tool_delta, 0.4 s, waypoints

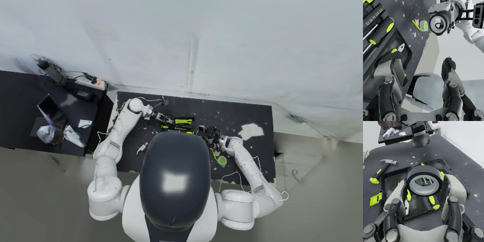R 105 1081 311, -90 12 41, 42 8 90, 56. L -46 1062 362, 88 38 -30, 29 -91 -29, 59. Camera 1252, 1 94 33, 100 -1 0

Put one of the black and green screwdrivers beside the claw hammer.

R468526407486448510459 L508485559529472546479
